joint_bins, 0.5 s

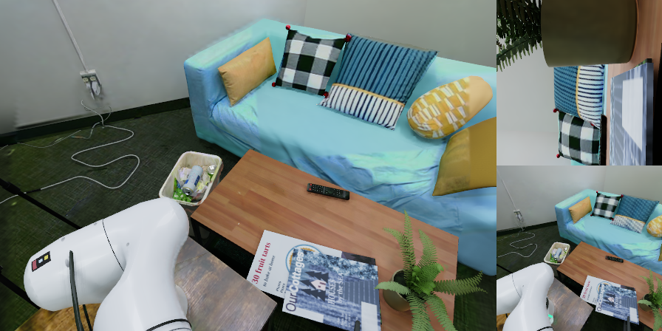R joints -109 85 26 -85 47 101 -22, 281 -442 17, 93 37 1, 1 0 -100, 51. Camera -26 -309 887, 55 42 -73, 60 -80 -1

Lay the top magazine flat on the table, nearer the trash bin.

130 125 128 124 131 129 127 0
